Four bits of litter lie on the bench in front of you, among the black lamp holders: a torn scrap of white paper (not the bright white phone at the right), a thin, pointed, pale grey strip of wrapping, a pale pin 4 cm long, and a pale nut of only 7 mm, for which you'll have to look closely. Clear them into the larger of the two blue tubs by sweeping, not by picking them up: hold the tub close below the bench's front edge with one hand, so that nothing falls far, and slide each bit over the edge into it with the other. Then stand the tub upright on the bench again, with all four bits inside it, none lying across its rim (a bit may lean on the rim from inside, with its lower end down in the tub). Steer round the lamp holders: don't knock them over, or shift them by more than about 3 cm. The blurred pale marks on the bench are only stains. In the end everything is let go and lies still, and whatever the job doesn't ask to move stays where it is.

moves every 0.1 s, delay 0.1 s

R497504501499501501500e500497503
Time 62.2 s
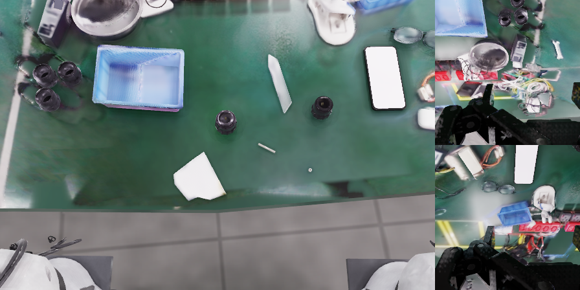C570 R593622338501589546400502497088e577576190 L402617339500587550400499500088e413579188

R490515504496504503500e499489511
R480532508491508506500e498477523
R472546511487512508500e498467537
R466556510484516509500e497463546
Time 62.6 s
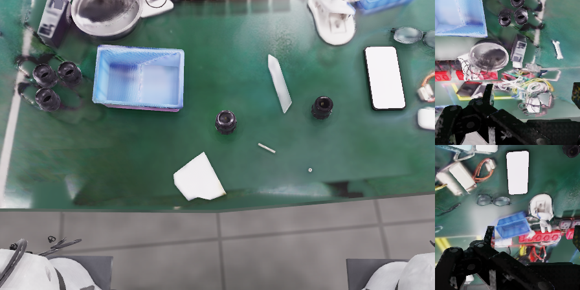C570 R588632339498593537400496506088e577571195 L402617339500587550400499500088e413579188

R461563504482518509500e497464553
R457568497481519508500e496468557
R457569489480520507500e496473559
R459566482480520505500e496479559
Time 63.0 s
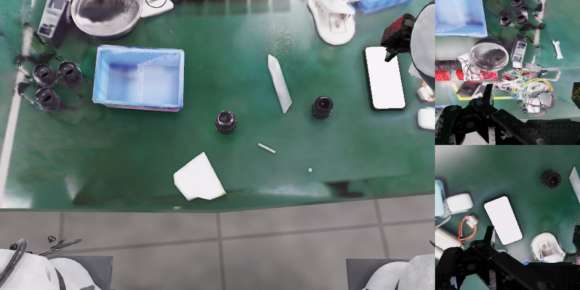C570 R569663337492599507409490540088e576556220 L402617339500587550400499500088e413579188

R463558479482518504500e496485554
R468548478485516502500e496490546
R476535481488512501500e497495535
R486520488493506500500e498498520
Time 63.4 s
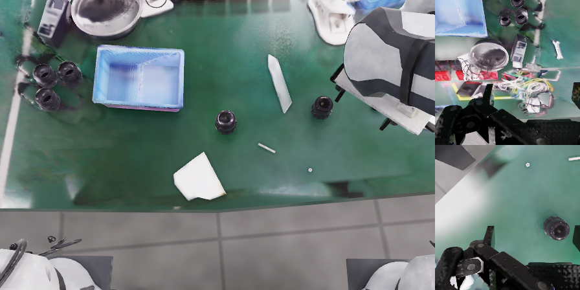C570 R557683328488598487420498560088e574551238 L402617339500587550400499500088e413579188

R495506497498502500500e499499507
hold
hold
hold
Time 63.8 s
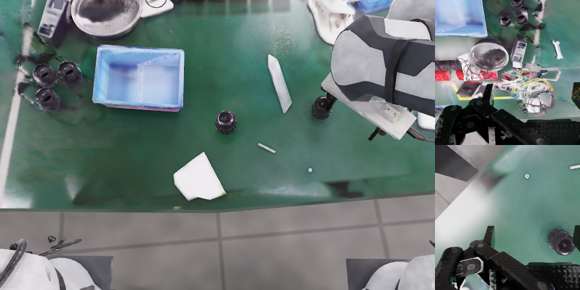C570 R554686326487598484422500563088e574550242 L402617339500587550400499500088e412578189

hold
L500501501e500498502
L502504504498501499500e499492507
L504508508495501498500e497482516
L506512514492502497500e495472527
L507514518490502496500e494467536
L509519520488502495500e494465543
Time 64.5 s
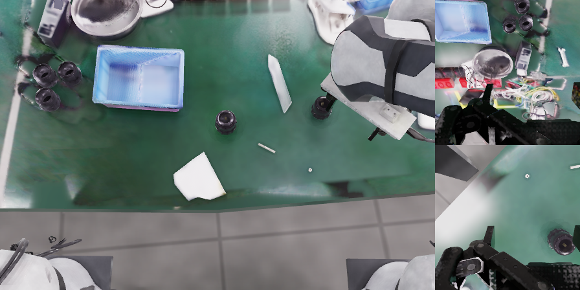C570 R554686326487598484422500563088e574550242 L404623344504591540400504502088e411570199

L510524522486503495500e496464551
L512528524485503495500e497465559
L513533526485502495500e498469565
L514538526485502495500e500474570
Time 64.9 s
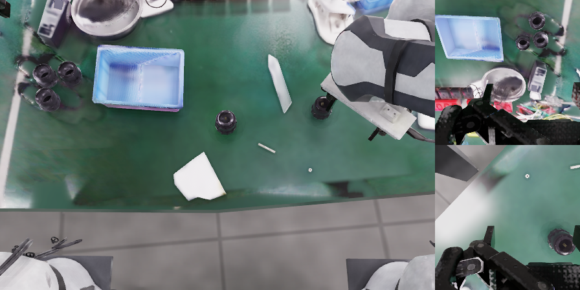C570 R554686326487598484422500563088e574550242 L409636353512597519401511504088e410556222

L515543526484503496500e502480574
L515547525483502496500e505487578
L517551523484501496500e507495578
L516553519485502496500e509503574
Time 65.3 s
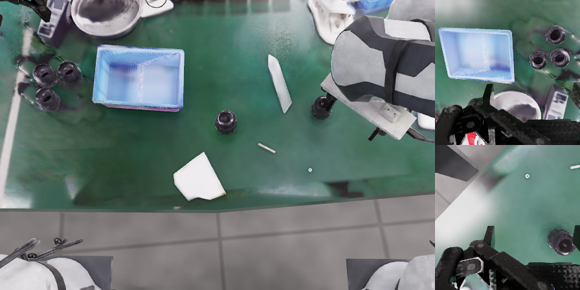C570 R554686326487598484422500563088e574550242 L415654361517598498402517503088e411550249

L514554514486502497500e511509569
L514553511486501498500e512515565
L513551508487501498500e512518559
L511547506489501499500e513520551
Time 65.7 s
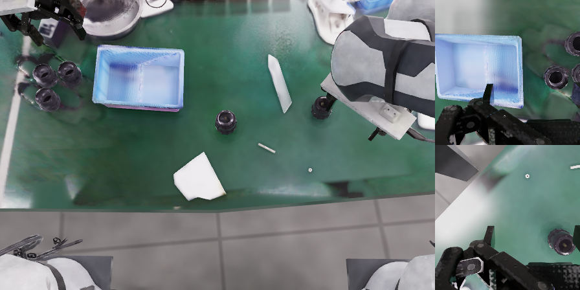C570 R554686326487598484422500563088e574550242 L421681366521594474402522500088e416555279

L509541503491500499500e511520541
L506534500493500499500e508517531
L505523500495501499500e506513522
L504512501497501500500e504508512
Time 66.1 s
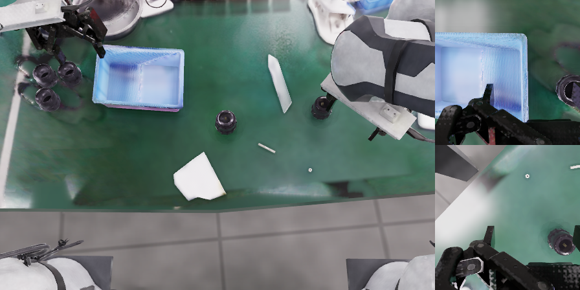C570 R554686326487598484422500563088e574550242 L424695366521591465403522498088e420562293

L502503501e502503504
hold
hold
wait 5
L502505498500500500460
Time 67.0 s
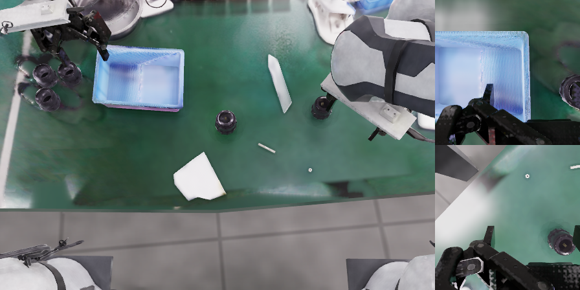C570 R554686326487598484422500563088e574550242 L425697367521590463402522499088e421564296

L504510496500500500460
L505515495500500500460
L505516496500500500460
L504514496501500500460
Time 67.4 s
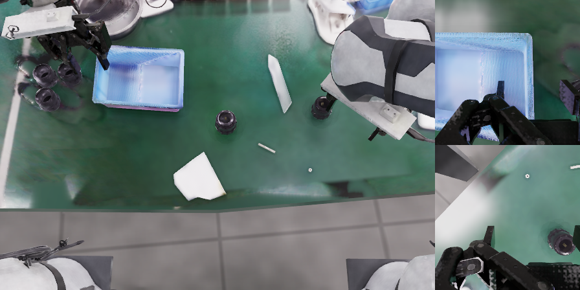C570 R554686326487598484422500563088e574550242 L426701365521590462402522498059e421564297

L504513496501500500469
L504513495501500500480
L503514495500500500490
L503514495
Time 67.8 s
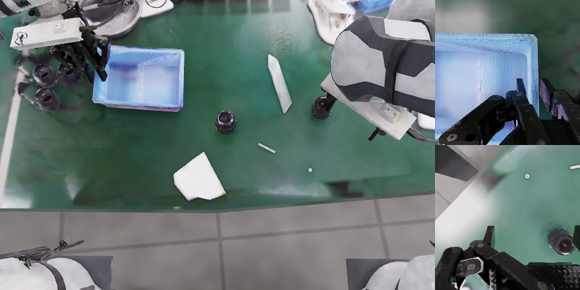C570 R554686326487598484422500563088e574550242 L428707362521590463402522498023e422566299

L503513496
L501508499501501499483
L499504500501501499483
L498502500500500500478
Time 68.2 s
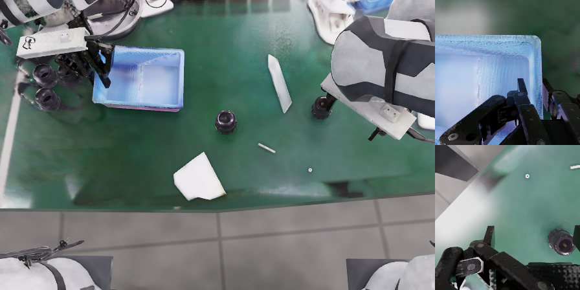C570 R554686326487598484422500563088e574550242 L429710361521590463403522499016e423567300

L499502500500500500489
L500503500500500500493
L500503500
L500502500
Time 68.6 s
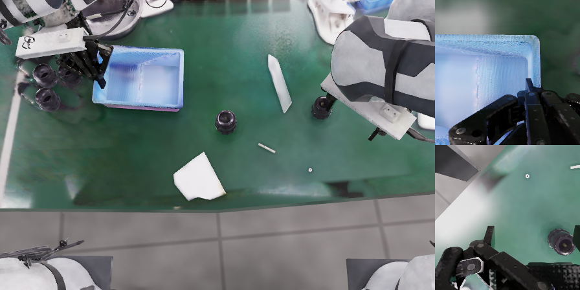C570 R554686326487598484422500563088e574550242 L428710361521590463403523499003e422566300

hold
L500496500
L500489500
L500477500
L499469499
L498469498
L499473498
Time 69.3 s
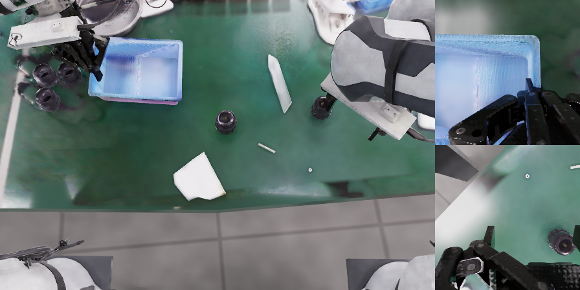C570 R554686326487598484422500563088e574550242 L429699362522590463403523499003e421563295

L500481499
L500486499
L499494499
L499497499
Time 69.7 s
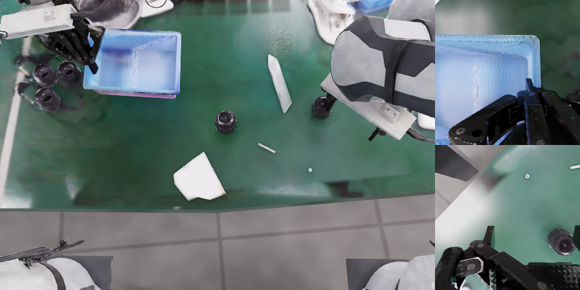C570 R554686326487598484422500563088e574550242 L429694362522590463403523499003e420560291

hold
hold
hold
hold
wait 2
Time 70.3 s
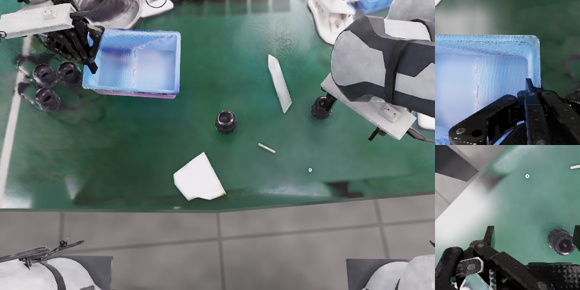C570 R554686326487598484422500563088e574550242 L429693361522590463403523499003e420560290

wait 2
L503500490
L506500480500499500497
L510500470
L511500468501498500497
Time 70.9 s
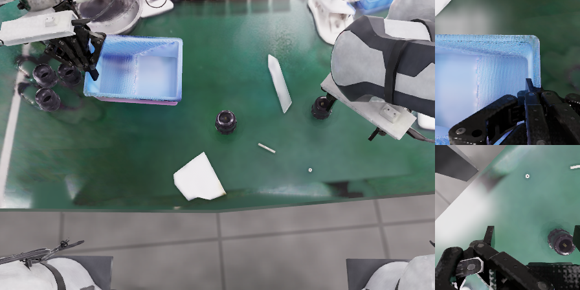C570 R554686326487598484422500563088e574550242 L430693356522590462403523498003e420558287

L509500473
L509500473501498500497
L510500470
L510501472
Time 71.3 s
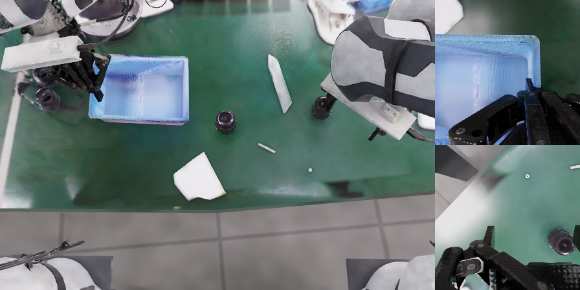C570 R554686326487598484422500563088e574550242 L435693341522590463403522496003e418554276

L510500473501498500497
L510500471
L510500472
L512500473501498500497
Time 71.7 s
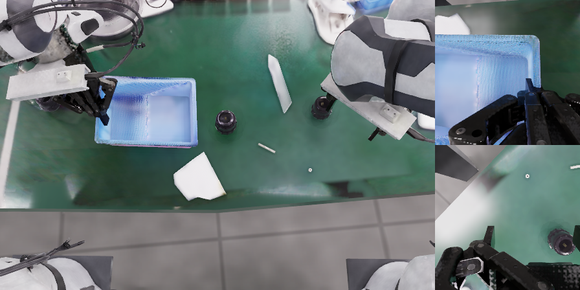C570 R554686326487598484422500563088e574550242 L439693329523590464403522494003e416551266

L514500473
L514501474501498500497
L517500476
L519500475500498500497
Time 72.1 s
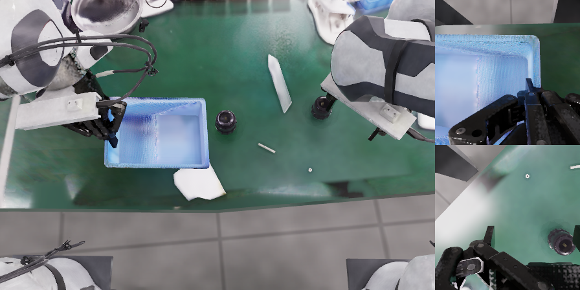C570 R554686326487598484422500563088e574550242 L444693318524590464403522492003e414550257

L520500477
L521501480501498500497
L524501480501497499497
L524501481
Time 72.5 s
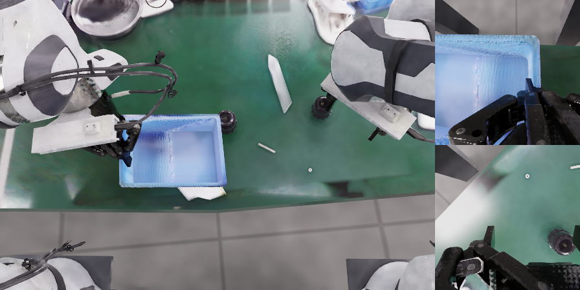C570 R554686326487598484422500563088e574550242 L454693309525590464403522489003e413550250

L525500484501498500497
L527500486500497500497
L527501486
L526502485501498500497
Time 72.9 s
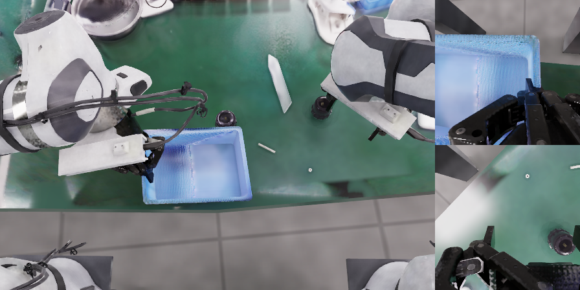C570 R554686326487598484422500563088e574550242 L463693302526590465403522487003e413550247

L527501485
L526501485501498500497
L524504483
L523506480500498500497
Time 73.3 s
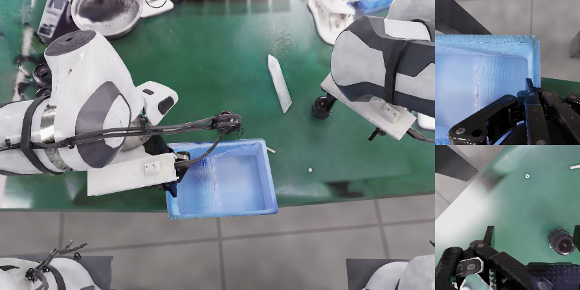C570 R554686326487598484422500563088e574550242 L475693295526590466404522485003e414550246

L522506480
L519508480
L517510476
L515510476
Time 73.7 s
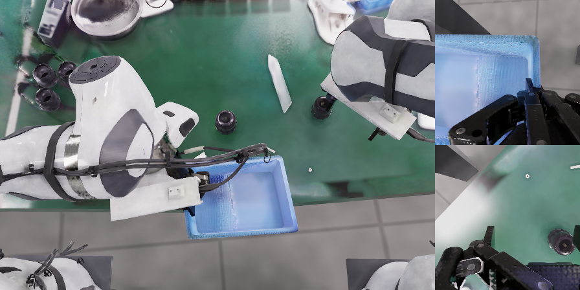C570 R554686326487598484422500563088e574550242 L482696286526590466404522484003e415550246

L514510476
L513511475
L511512475
R497508497502501499483 L510516477
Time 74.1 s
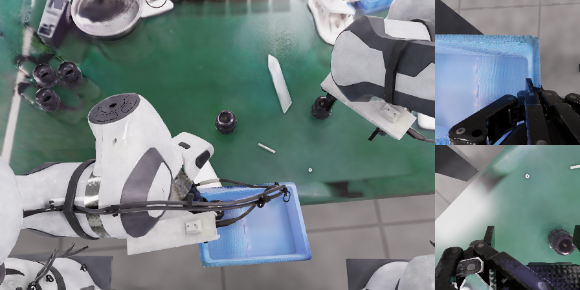C570 R554686326487598484422500563088e574550242 L488700275526590466404522484003e419550247

R493516494504501497483 L510519478
R493515494504501497487 L508516484
R492517494504501497475 L506518494
R492521495505501496480 L503523500
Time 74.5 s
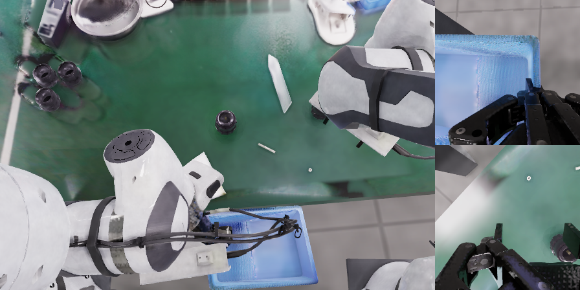C570 R552691324491599488423500564069e573550242 L491706267526590466404522484002e428551252

R488529491506501495462 L501533499
R488529490507501494471 L504533500
R489526492507501495460 L503530502
R490527492507501495469 L501530502
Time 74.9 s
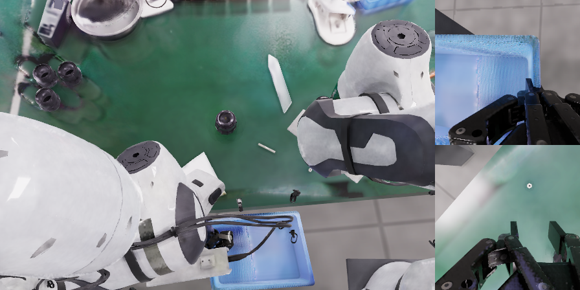C570 R548703320499600499424500565031e570551249 L491720266526590466404522484002e444556263

R493524495505501496469 L501530502
R495521497503501497478 L502531502
R497517500501501499487 L505525506
R498515500 L508520511e517518522
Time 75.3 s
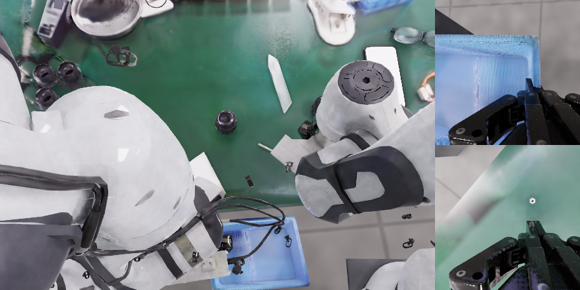C570 R546711318504600504425500566000e570551260 L492732267526590466404522484002e456564273

R499512501 L510508514e506509515
R498509502 L508502513
R497506501 L507498511
R498503501 L504499506
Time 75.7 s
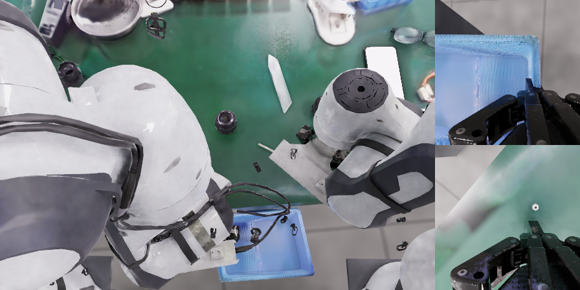C570 R546715318503600504425500566000e573553270 L495734272527590466404522484002e459567277

R499502500 L504499506
R499502500 L504499506
R499502500 L505499507
R499502501 L504500506
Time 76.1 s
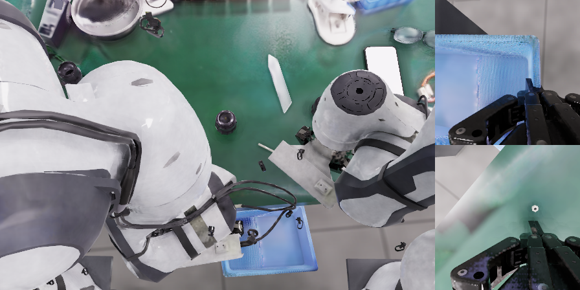C570 R546716318503600504425500566000e575553273 L497733275527590466404522484002e458567278

R498502500e506502507 L503500506
R499503500 L502500503
R499503501
R500500500 L500500500
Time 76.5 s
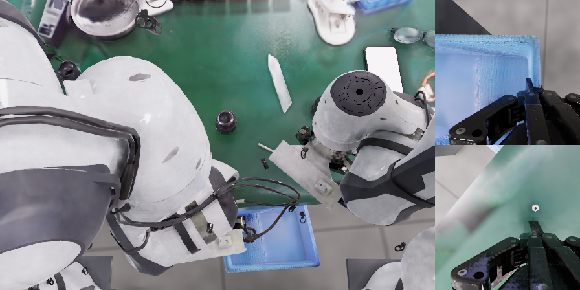C570 R546716318504600504425500566000e576553273 L498733276527590467404522484002e458567278

R500500500500500500500
R500495500
R500495500
R500497499e493498490
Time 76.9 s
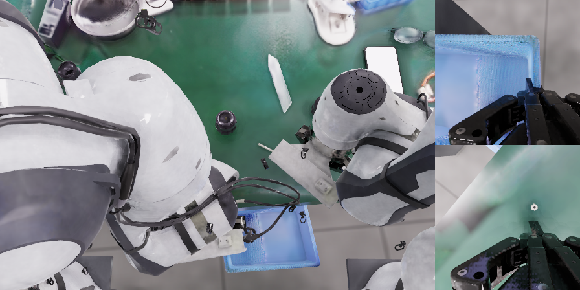C570 R546715319504600504425500566000e575553272 L498733276526590466404522484002e458567278

R499501498
hold
hold
hold
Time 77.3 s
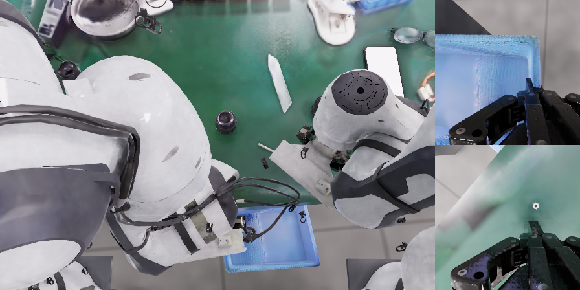C570 R546715318504600504425500566000e574553270 L498733276527590466404522484002e458567278

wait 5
R499501500e501500502
R498502501e505502508
R498504501499499500500e509503513
R501504501e509503513
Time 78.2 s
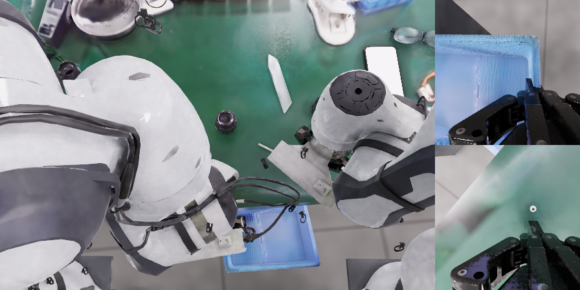C570 R545715318503600504425500566000e575553272 L498733276526590466404522484002e458567278

R501503501e504502507
hold
R501501498
R501501498
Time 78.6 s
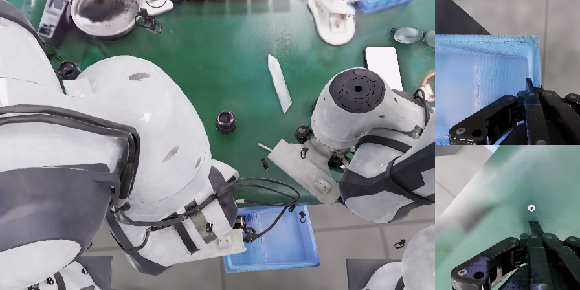C570 R545716319503600504424500565000e577554274 L498733276526590466404522484002e458567278

R501501499
hold
hold
hold
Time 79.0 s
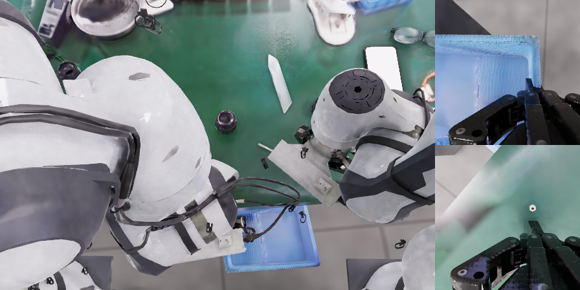C570 R545716319503600504424500565000e577554274 L498733276526590466404522484002e458567278

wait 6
R500500499
R500499498
R498499496500498500500
R498499494
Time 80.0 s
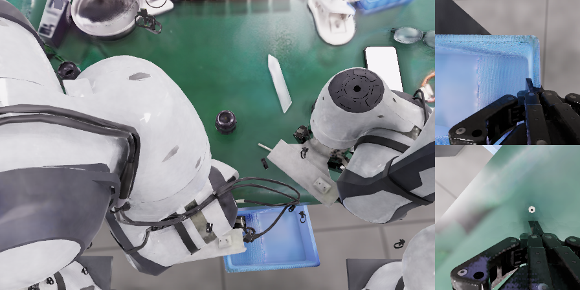C570 R544716318503600503423500564000e576554274 L498733276526590466404522484003e458567278

R495499491501498500500
R493499490
R490499488
R490499486
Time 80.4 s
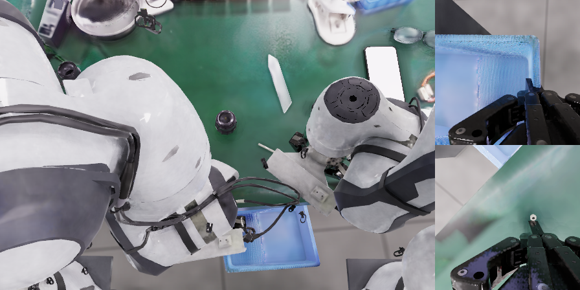C570 R541716314503600504422500563000e574553271 L498733276526590466404522484003e458567278

R489499484
R489499485
R489500485
R489500485
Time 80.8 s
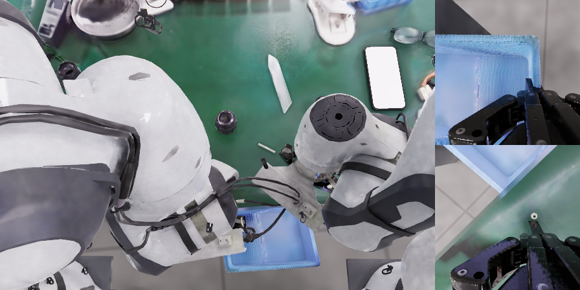C570 R537716309503600504422500563000e571552268 L498733276526590466404522484003e458567278

R489500485
R489499485
R489499485
R489499485
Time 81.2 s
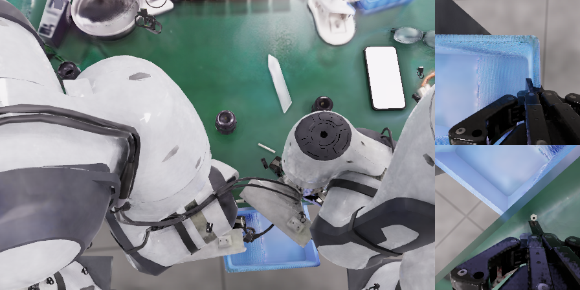C570 R531716301503600504422500563000e567552264 L498733276526590466404522484003e458567278

R490499486
R492500489
R497500493
R498500496
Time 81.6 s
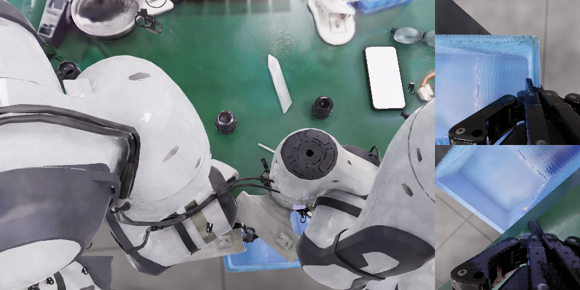C570 R527716297503600504422500563000e565552261 L498733276526590466404522484003e458567278

R497500494
R498498496
R499497498
R502491501
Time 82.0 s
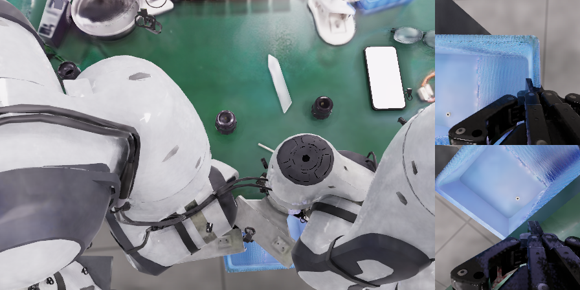C570 R526715295503600504422500563000e565552257 L498733276526590466404522484003e458567278

R503488501
R501490500
R502497499
R502501501
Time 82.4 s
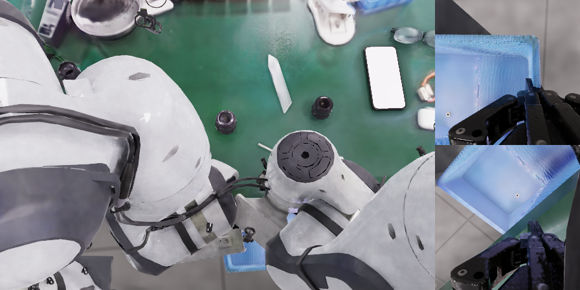C570 R526712295504600504422500563000e565551249 L498733276526590466404522484003e458567278

Re502500505
Re504499506
Re504499506
Re504499506
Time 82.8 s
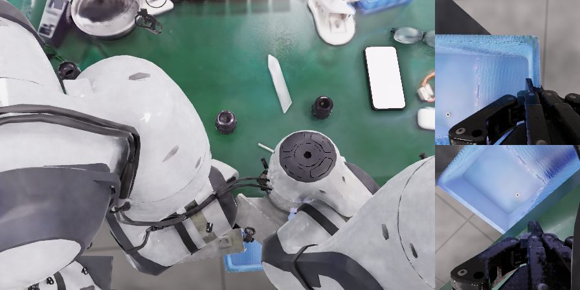C570 R526712295503600504422500563000e564552248 L498733276526590466404522484003e458567278

Re504499506
R504497510500499500500
R507493519500498500500
R504493530499496500514
R496495533499495500507
